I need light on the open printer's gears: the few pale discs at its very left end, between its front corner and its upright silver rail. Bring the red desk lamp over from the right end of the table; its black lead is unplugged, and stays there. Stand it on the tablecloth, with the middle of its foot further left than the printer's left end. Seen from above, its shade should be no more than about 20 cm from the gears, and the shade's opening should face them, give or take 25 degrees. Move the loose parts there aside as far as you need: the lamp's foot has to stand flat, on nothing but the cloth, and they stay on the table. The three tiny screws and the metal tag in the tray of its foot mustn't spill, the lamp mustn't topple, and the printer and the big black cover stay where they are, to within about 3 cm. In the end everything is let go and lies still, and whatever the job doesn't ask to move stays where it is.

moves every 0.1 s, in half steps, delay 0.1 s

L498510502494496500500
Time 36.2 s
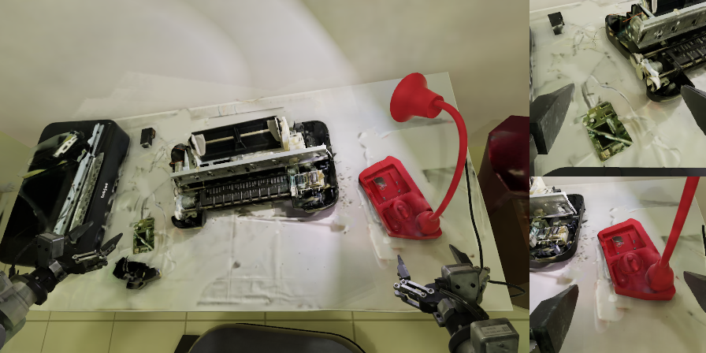C562 R535668287487557581599501515089e548573152 L369668309532556577593498462088e332583173

L498518502486492501500
L500526508478488503500
L501532510474486503500
L503532514474486501500
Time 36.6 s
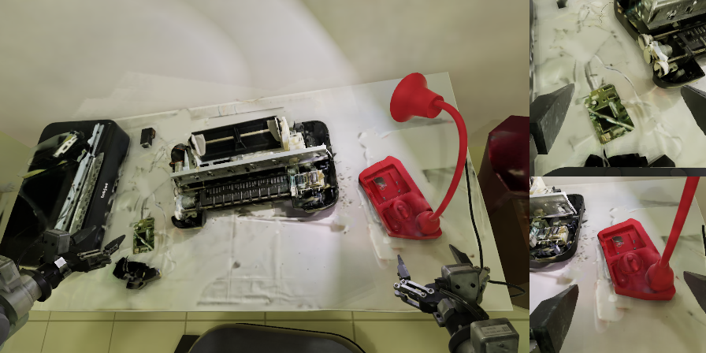C562 R535668287487557581599501515088e548573152 L367675309524568569596495471088e333587176

L501534514472484503500
L501534516472484503500
L503534516472484502500e493544560
L499538516472482503500e443508593
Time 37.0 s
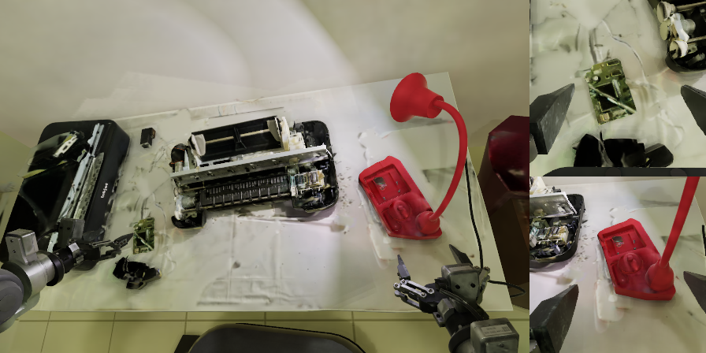C562 R535668287487557581599501515088e548573152 L366683310515583554599492486088e331595187

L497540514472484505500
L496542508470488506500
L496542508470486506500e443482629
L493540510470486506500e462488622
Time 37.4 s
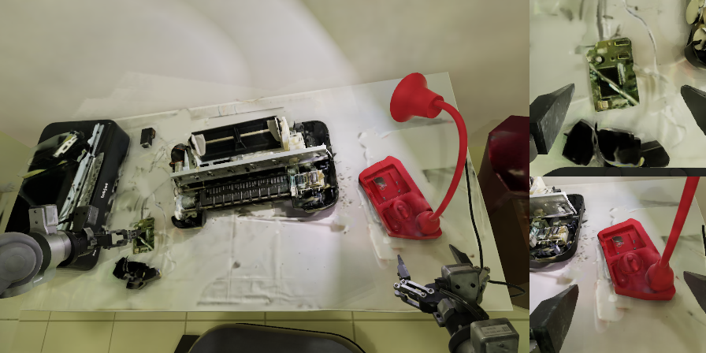C562 R535668287487557581599501515088e548573152 L366692311506593536600493501088e321595208

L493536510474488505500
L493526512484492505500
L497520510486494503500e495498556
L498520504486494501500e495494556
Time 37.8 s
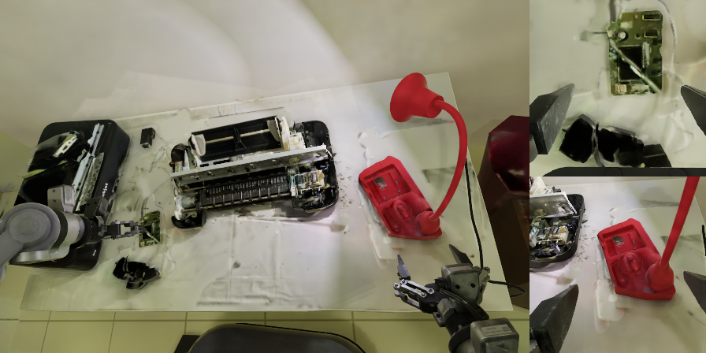C562 R535668287487557581599501515088e548573152 L366698312503598521599495509088e318595224

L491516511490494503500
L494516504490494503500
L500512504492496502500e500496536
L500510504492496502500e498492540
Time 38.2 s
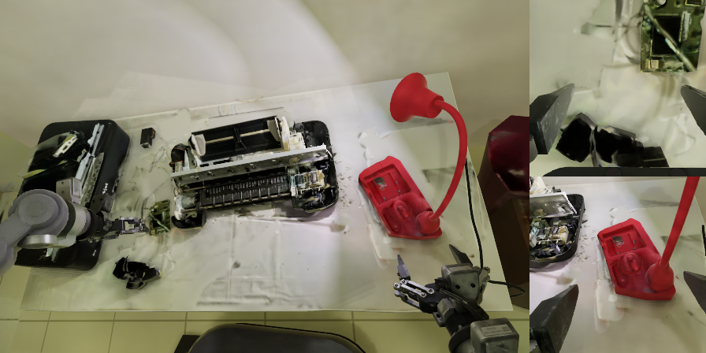C562 R535668287487557581599501515088e548573152 L365701313501599514599498513088e318595232

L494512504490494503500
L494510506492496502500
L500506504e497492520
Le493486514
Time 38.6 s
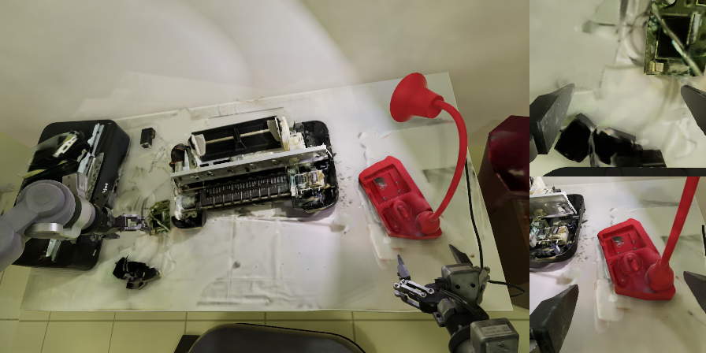C562 R535668287487557581599501515088e548573152 L364703313499600509599499516088e319595237

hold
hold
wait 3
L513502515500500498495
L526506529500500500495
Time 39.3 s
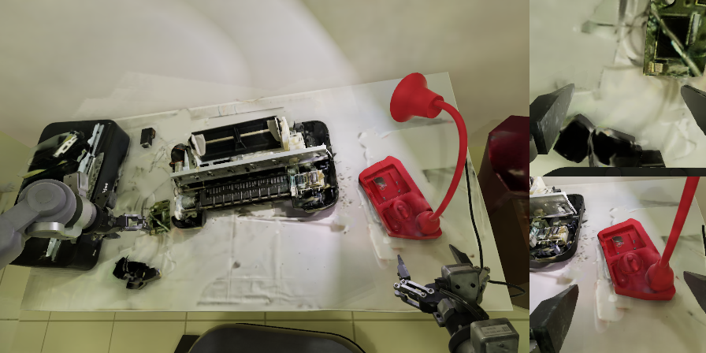C562 R535668287487557581599501515088e548573152 L365703314499600509599499516088e319594240

L530508534500498500489
L528508531500500500491e508498546
L517506525500500500494e501484548
L511504521
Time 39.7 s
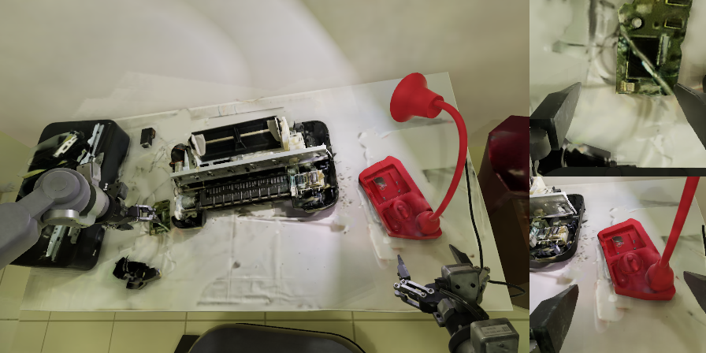C562 R535668287487557581599501515088e548573152 L371705321500600509599499517077e322597246

L509504516
L509504510e497486526
L506502508e494478532
L503502510
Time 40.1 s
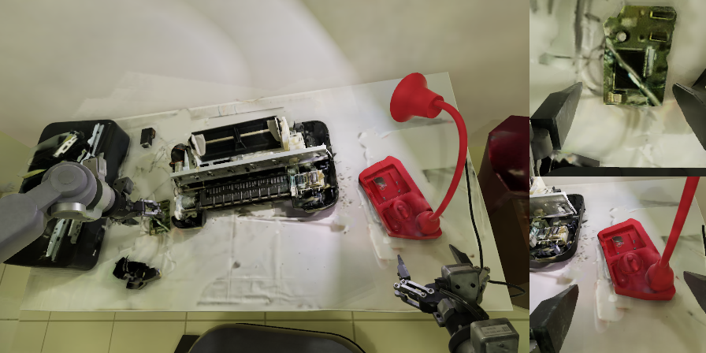C562 R535668287487557581599501515088e548573152 L373705323500600509599499517077e323595251

L507502512
L509504512
L509502510e500482530
L504502504e495480526
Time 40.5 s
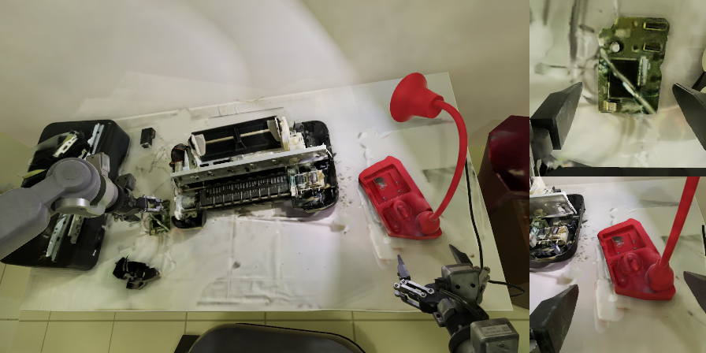C562 R535668287487557581599501515088e548573152 L375706325500600508598498517077e323594254

L494500502
hold
hold
hold
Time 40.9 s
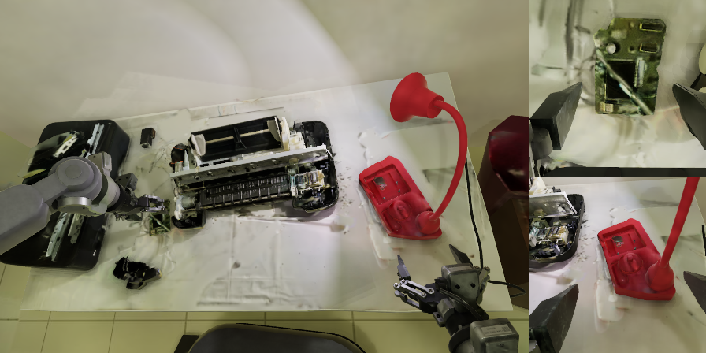C562 R535668287487557581599501515088e548573152 L374706325500600509599499517077e323593257

hold
L498508500
L500516502
L502522500
L504522498e503492520
L500522498e501488522
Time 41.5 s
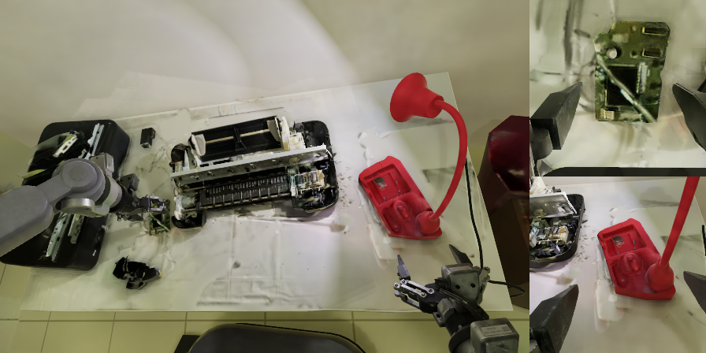C562 R535668287487557581599501515088e548573152 L375710326500600509599498517077e324593258

L496518500
L496512500
L504504500500500500494
L502502500500500500494e501492510
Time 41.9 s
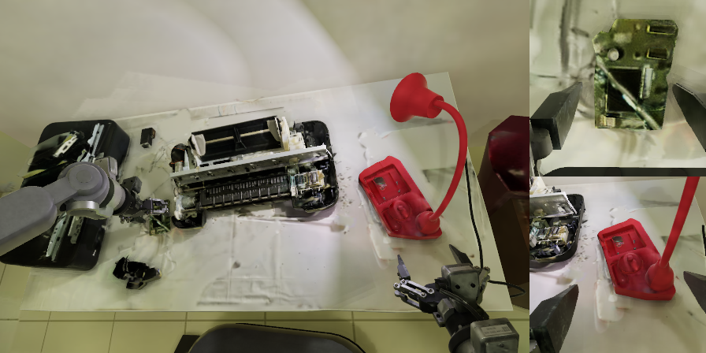C562 R535668287487557581599501515088e548573152 L374712326499600509599499517075e324592260

L504502500500500500488e498492508
L500500500500500500488
L498500500500500500488
L500500498500500500488
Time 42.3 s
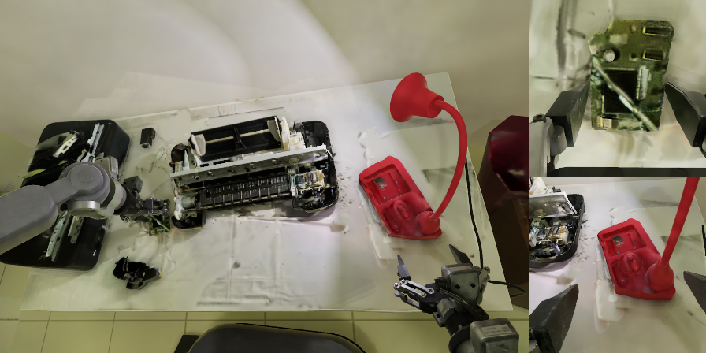C562 R535668287487557581599501515088e548573152 L374712326499600509599499517064e324591261

L500500496500500500494
L500500498500500500494
L502494498500500500494
L502486500500500500504
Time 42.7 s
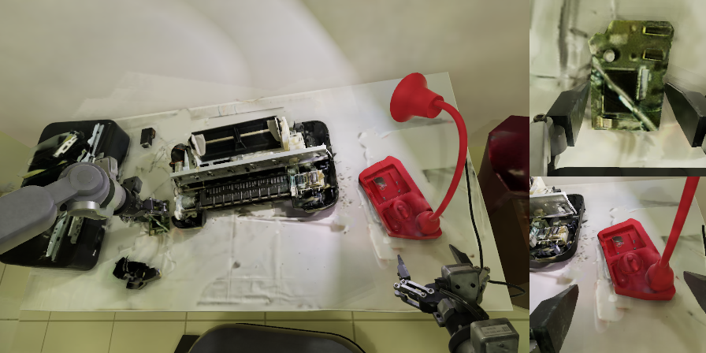C562 R535668287487557581599501515088e548573152 L374712325499600509599499517064e323591261

L500482502
L500480506
L502486506e495482512
L502492506e497484514
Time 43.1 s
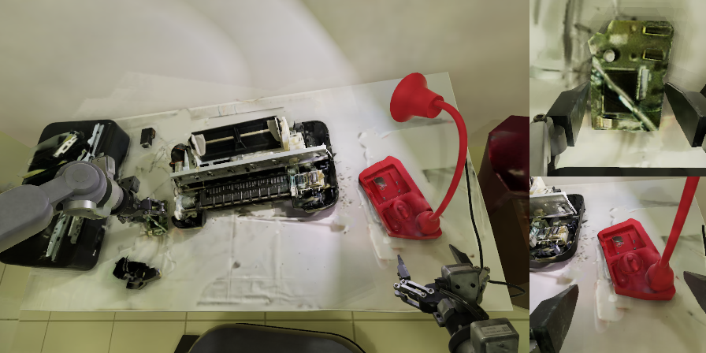C562 R535668287487557581599501515088e548573152 L374709325499600509598499517064e323589261

L500496504
hold
L502498502
L502498502
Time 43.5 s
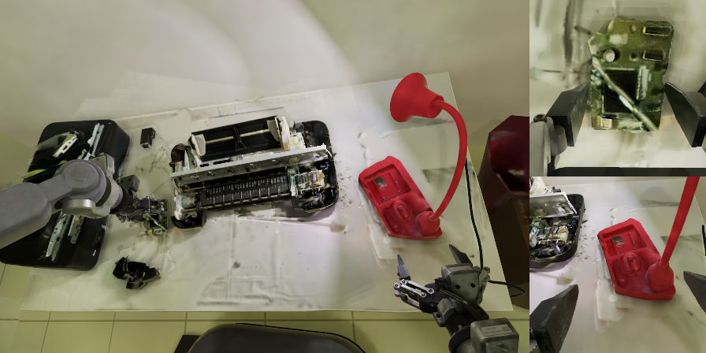C562 R535668287487557581599501515088e548573152 L374709326499600509599499517064e322588263

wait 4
L489498517500506500500
L476498533500514500500
L461500552500520502500
L457500558500522502500
L467500550500516502500e506472542
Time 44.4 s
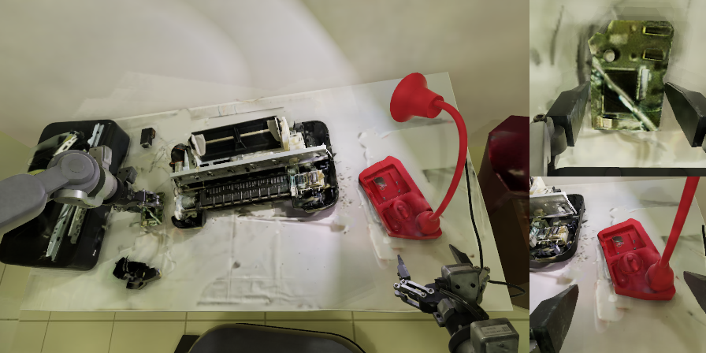C562 R535668287487557581599501515088e548573152 L369708334501600509600499502064e323585267

L469500552500518502500e511460555
L467500562500524502500
L467498560500520502500
L471500564500520504500e536454572
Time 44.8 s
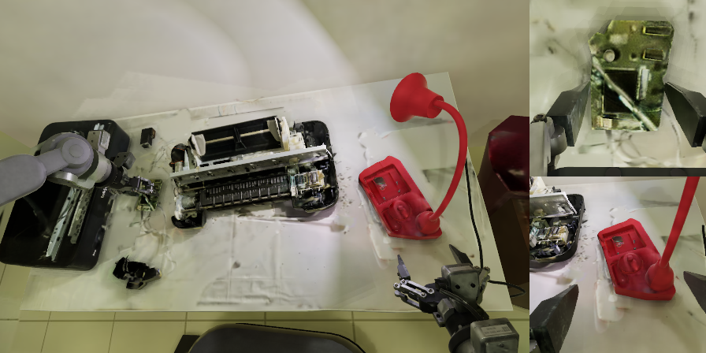C562 R535668287487557581599501515088e548573152 L365708346503600509599498488064e327578278

L478502567500524504500
L478498569502522504500
L479498555500516504500e543480548
L486500545500512504500e542484544
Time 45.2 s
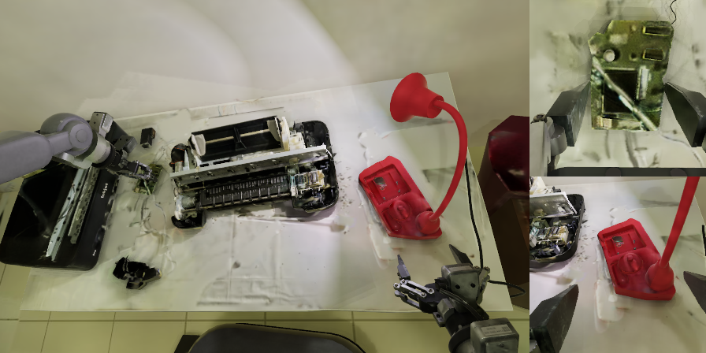C562 R535668287487557581599501515088e548573152 L363708357505600508596498473064e335573289

L490498543500512504500
L488500533500510504500
L491500526500506502500
L493502518e525486523
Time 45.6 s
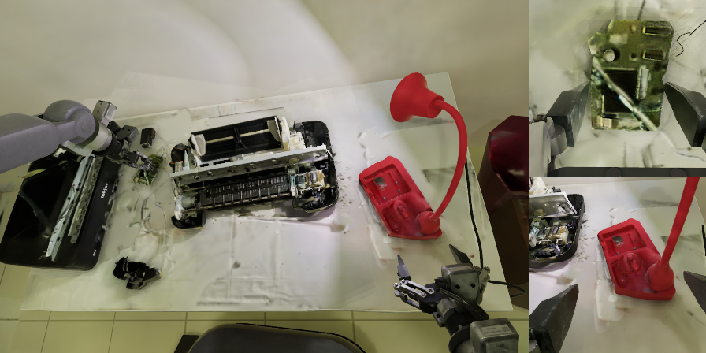C562 R535668287487557581599501515088e548573152 L362708364504600508594499466064e341571295

L495506512500504502500e527486523
L491508511500506504500
L494512508
L497514510502502500500
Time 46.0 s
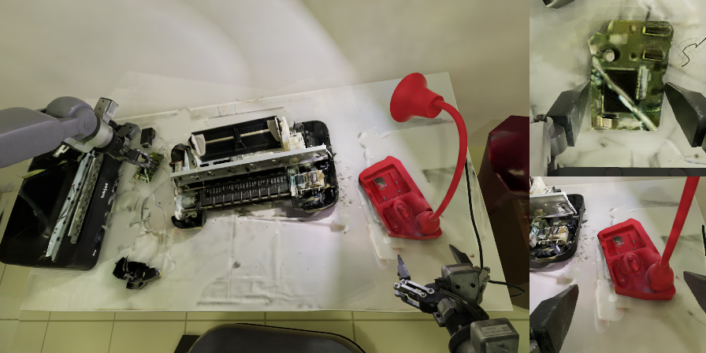C562 R535668287487557581599501515088e548573152 L362709367504600508593499464064e346570299

L498516504e525500515
L496510500498502502517e521494513
L492500502498504504517
L496498504500500502513
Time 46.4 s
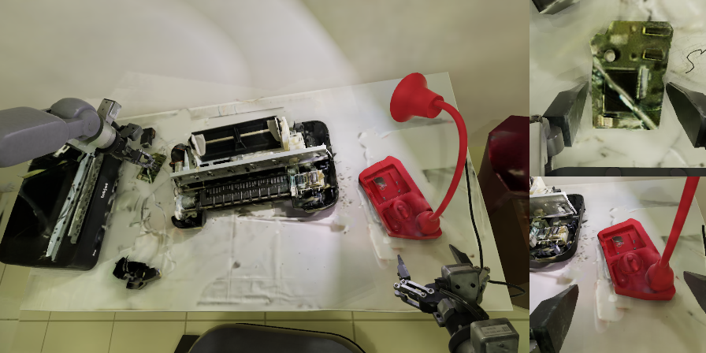C562 R535668287487557581599501515088e548573152 L362711367504600508593499462076e349570300

hold
hold
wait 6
R504496508496508500500 L500478498
R509492514490514503500 L498454496
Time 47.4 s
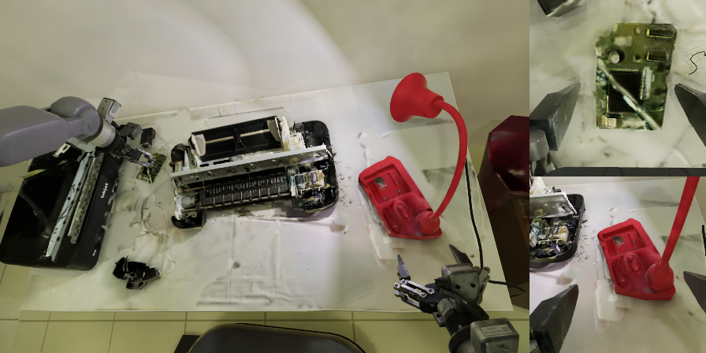C562 R536669286489559580599501513088e547573152 L362710367503600507593500462080e347568300

R507482526488518505491 L501440480502506498494
R514478529486522503491 L510444459502514496494
R507478528492518502493 L514460455502516496500e468436492
R506478530492518502492 L517480447502520496495e478446495
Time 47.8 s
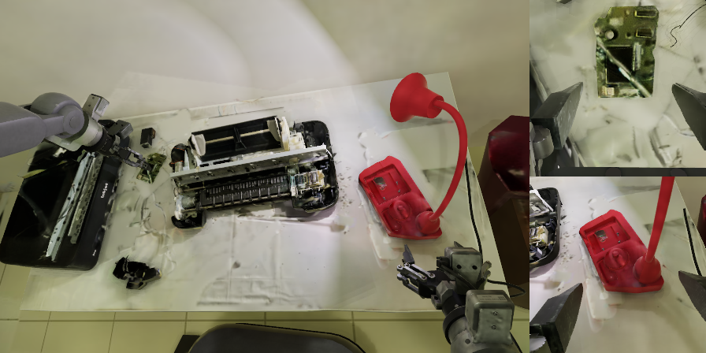C562 R538666290499567575600504499080e546578154 L362699362506599509590498457075e338559297

R511482527486522503493 L508492431502526498500
R506476532490520503495 L508500427500522496500
R506476532492520504493e512536535 L514500429500522496500
R508480530488522505494e521536547 L516498429502526496500
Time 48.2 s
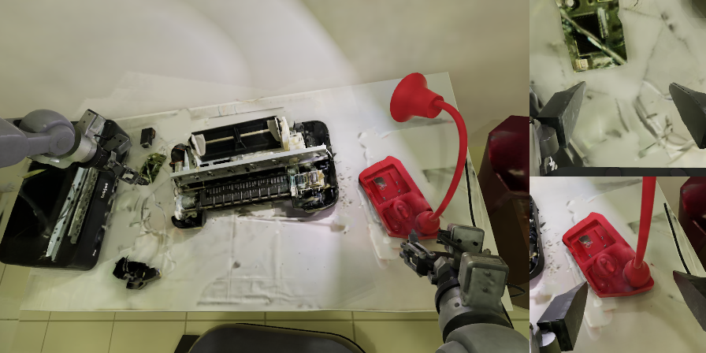C562 R541664294509574566598506481072e544587158 L364698349509599509581498442072e333551294

R508480530488516501500 L512500431502524496500
R506478534490516503492 L512500429502522496493e481478485
R508480534488522505493e524538567 L514498427502524496493e481478483
R508478534492520502500e544518572 L510498429500524496495
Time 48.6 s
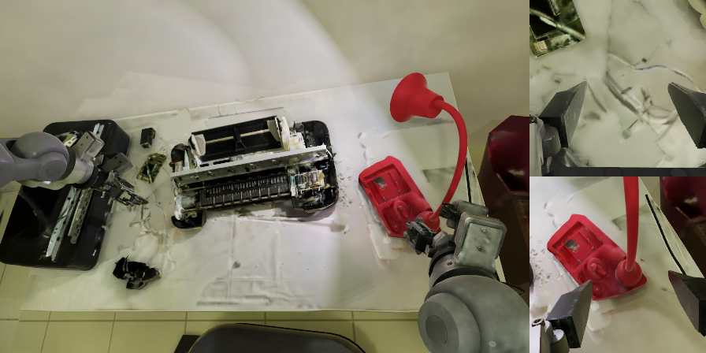C562 R543662298516582555593505465063e547595168 L367698335513599510569498428066e328548290

R512478533490516499494 L512500431502522496495
R509484528488518503495 L514498429502524496500
R510482532492516502500e528516573 L514500429500522496500
R509486526494512500500e535498560 L512498431502522496495
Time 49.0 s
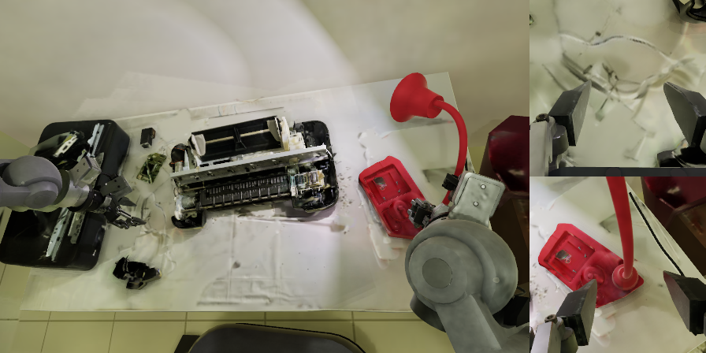C562 R545659302521586545588503453058e552600182 L369698322517598508556497417062e324545286

R509488520494508498500 L512498427502526496500e472500467
R507492514494508500500 L512500429500522496500e474502467
R503496510e536472528 L516500429500520494495
R500500506e549452519 L516498425502524494500
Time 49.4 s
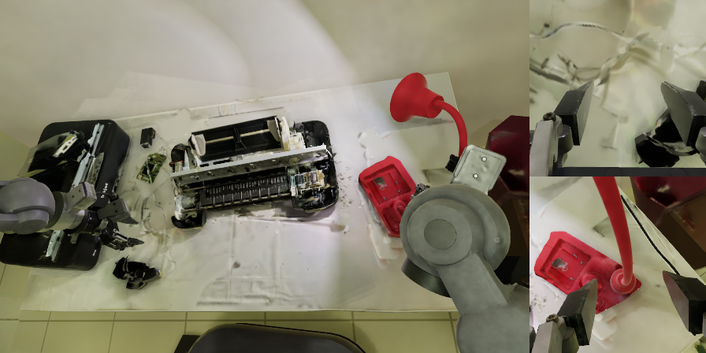C562 R545658305523588541585503447058e556599190 L372698309521598507540498408058e320545281

R506500500 L510500429500522496500
L511498441500520498500
Re533458512 L508498454502516498500e485502481
Re543446518 L508498458502512496500e485504479
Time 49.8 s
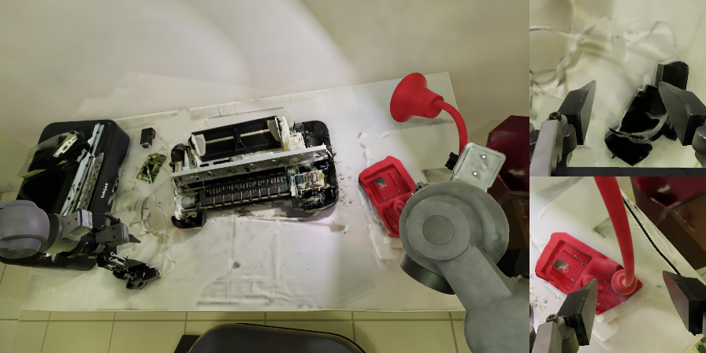C562 R545658305523588541585503447058e562594192 L373698298523597505525499403055e318544278

R506498498 L506500462500510498500
L506500470500508498500
Re535450518 L503500482
Re541440524 L501500484500504498495
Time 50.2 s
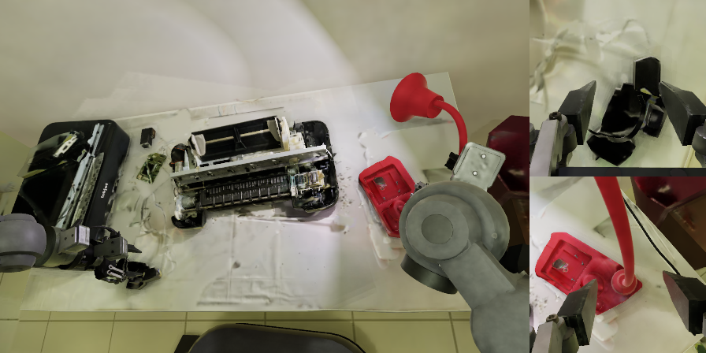C562 R546658305523588541585502447058e566589194 L375698292525597504520499402055e316544276

R506498500 L501500484500506500495
L501500482500504500500
L501500486500504498500
Re525460517 L501500484500506498500
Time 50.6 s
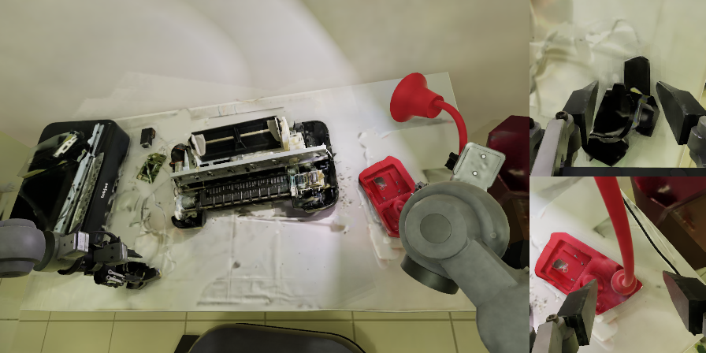C562 R546658305524588541585501448058e570583196 L375698290526597504516500401051e316544276

Re523460517 L499500486
R504498500 L502498492
hold
hold
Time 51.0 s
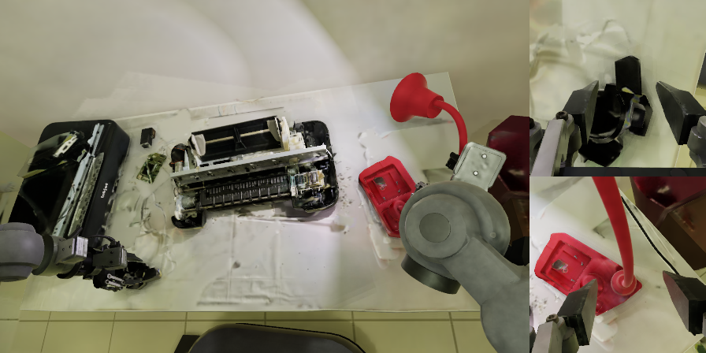C562 R546658305524588541585501448058e572580198 L375698288526596503514499401051e316544275

hold
hold
hold
hold
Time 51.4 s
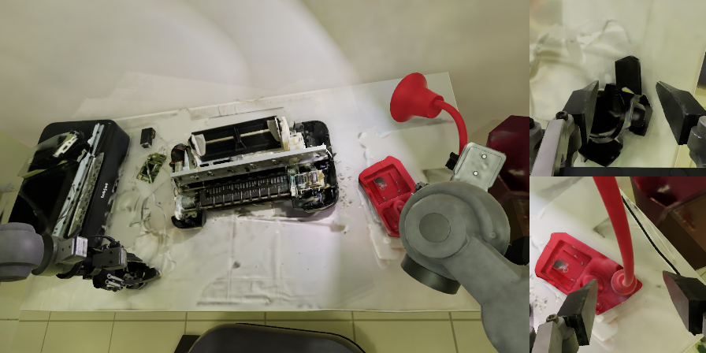C562 R546658305524588541585501448058e572580199 L375698288526596503514499401051e316545276

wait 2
R507520510500500500493 L506518500
R511538519500500500493 L512536499
R515552521500502500492 L512548497
R515554521500502500495 L512550497
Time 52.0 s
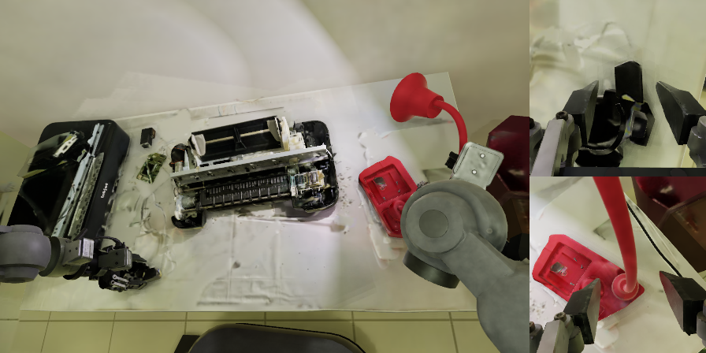C562 R548663308524588542586501448051e571582200 L377703288526596504514500401051e319548279

R511534509e497510514 L506530498
R509528510e501504514 L504524500
R513528513 L506526502
R510524507 L506520500
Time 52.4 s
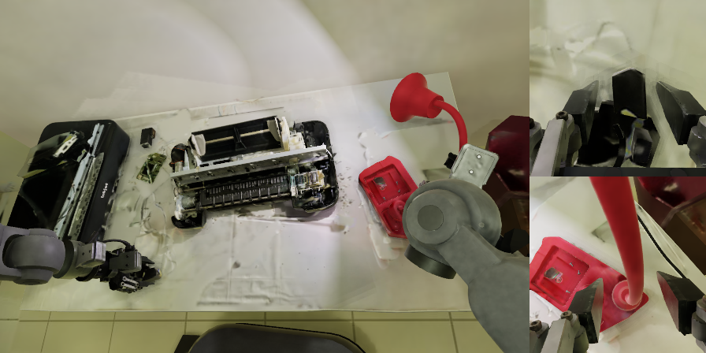C562 R550670311524588542585501448048e570585202 L379709288526596503514500401051e322553282

R504512502498502500460 L502508500498498500460e498512496
R500504502500500500460 L502504500500498500460e496506492
R500502500500500500463 L498502500500500502460
R502502498500500500481 L498502496498500502476
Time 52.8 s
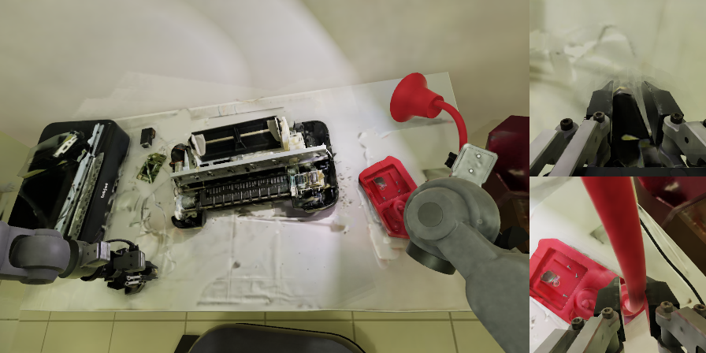C562 R550671312524588541585501448012e569586202 L379710288526597504515500401010e322555283

R502502498500500500488 L500502498498500500491
R500502498500500500488
R500502498500500500488
hold
